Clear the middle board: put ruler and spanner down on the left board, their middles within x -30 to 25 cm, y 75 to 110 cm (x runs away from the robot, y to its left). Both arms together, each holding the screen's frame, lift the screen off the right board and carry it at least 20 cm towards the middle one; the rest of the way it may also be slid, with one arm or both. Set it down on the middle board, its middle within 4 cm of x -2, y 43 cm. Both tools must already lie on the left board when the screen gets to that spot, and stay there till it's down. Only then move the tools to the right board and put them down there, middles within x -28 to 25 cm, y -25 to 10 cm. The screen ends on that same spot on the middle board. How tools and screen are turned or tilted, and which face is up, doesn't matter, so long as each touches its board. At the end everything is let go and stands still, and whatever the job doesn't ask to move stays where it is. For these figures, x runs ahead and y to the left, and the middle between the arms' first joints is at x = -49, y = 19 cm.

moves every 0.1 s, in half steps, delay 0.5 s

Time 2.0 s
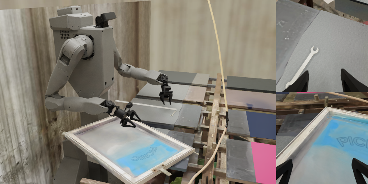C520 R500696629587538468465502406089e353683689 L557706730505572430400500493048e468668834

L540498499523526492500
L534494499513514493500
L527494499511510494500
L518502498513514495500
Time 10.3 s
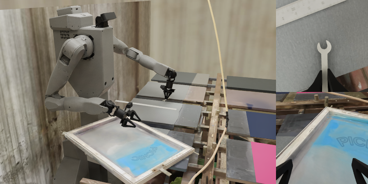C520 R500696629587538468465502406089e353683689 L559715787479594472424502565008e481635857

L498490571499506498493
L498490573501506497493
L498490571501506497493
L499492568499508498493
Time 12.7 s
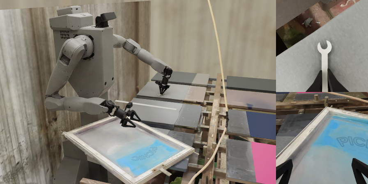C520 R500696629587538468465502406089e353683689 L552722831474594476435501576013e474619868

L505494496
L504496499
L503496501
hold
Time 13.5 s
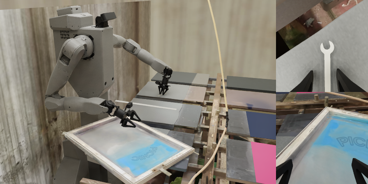C520 R500696629587538468465502406089e353683689 L553721831475594476436502576035e474618869

L499486498
L499474498
L491468486500484500528
L482470474501468502528
L469482466501462502516
L467494467503462501500
L465500466503464503500
L467500467501464504500
L464502464501462502500
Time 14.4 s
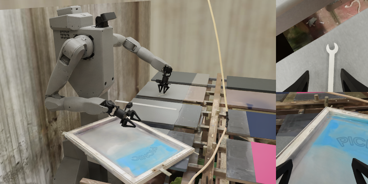C520 R500696629587538468465502406089e353683689 L552715826478593472427504568060e474612871

L465502466503462501500
L465502468503464503500
L468502465501464502500
L468502465501462502500
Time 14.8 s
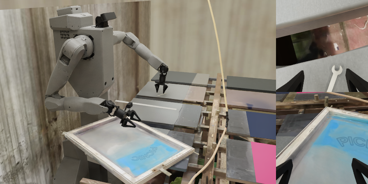C520 R500696629587538468465502406089e353683689 L548714818487593467411504545062e473602873

L464502464501462504500
L468500463501464502500
L467500461501464502500
L467500461501462502500
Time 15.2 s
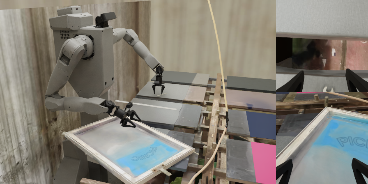C520 R500696629587538468465502406089e353683689 L542714810497593465402504518062e472594874

L467502461501462502500
L467502461499464503500
L469502460499464503500
L468500458499462503500
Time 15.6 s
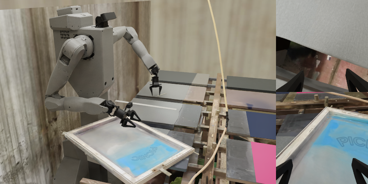C520 R500696629587538468465502406089e353683689 L537714802507593465401503490062e472590875

L467502454499462503500
L466502453499464503500
L470502451498464501500
L467500450496464501500
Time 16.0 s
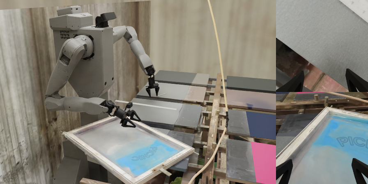C520 R500696629587538468465502406089e353683689 L532714796516594469407503462062e472590875

L465502451497462503500
L465502451497462503500
L467502450496466501500
L478502463496480501500
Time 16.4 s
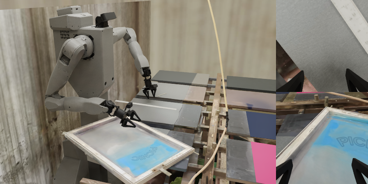C520 R500696629587538468465502406089e353683689 L526714788524594475422504438062e471595875

L484500467496482501500
L488500477498478501500
L486502473496480499500
L481502471496486501500
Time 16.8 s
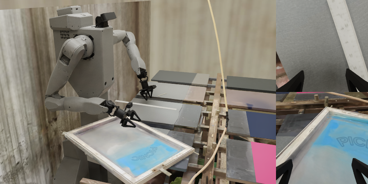C520 R500696629587538468465502406089e353683689 L520714781529594483442504419062e470603874

L488502485498492501500
L493502486498492501500
L493500486498488501500
L490502482498486501500
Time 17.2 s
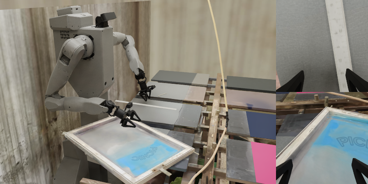C520 R500696629587538468465502406089e353683689 L518714776532594486453503412062e468611873

L490502482496492501500
L493502487498494501500
L494500489498492501500
L495500491
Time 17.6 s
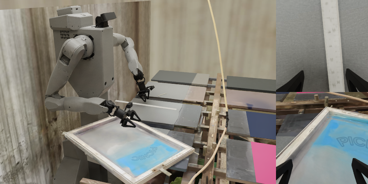C520 R500696629587538468465502406089e353683689 L517714775533594490460504409062e467615872

L495502491
hold
hold
hold
